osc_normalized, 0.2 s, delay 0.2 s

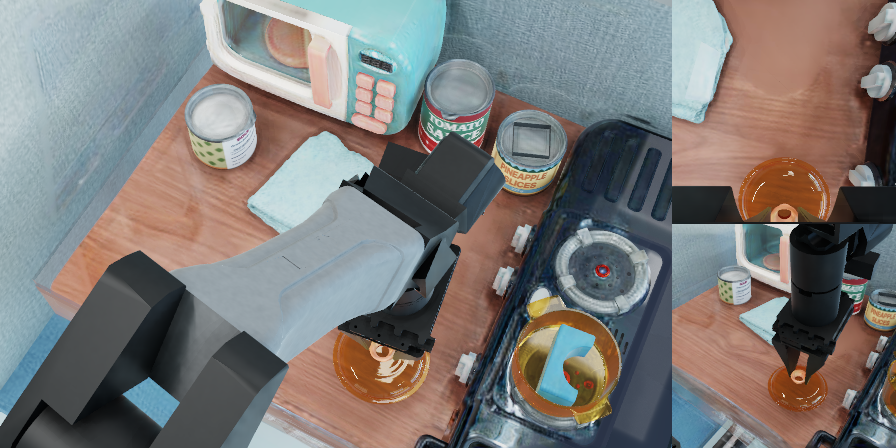R 252 -48 48, 21 3 -98, 10 -99 -1, 20. Camera -15 -140 858, 39 20 -90, 46 -89 0

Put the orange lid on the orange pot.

[0.042, -0.159, 0.133, -0.009, 0.007, -0.035, 0.72]
